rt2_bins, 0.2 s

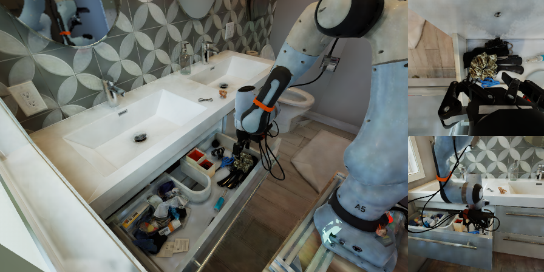R 447 -79 -171, -10 -2 -99, -17 98 0, 84. Camera 59 527 524, 57 -51 -64, -67 -75 0

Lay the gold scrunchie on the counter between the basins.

0 128 128 128 128 128 128 0
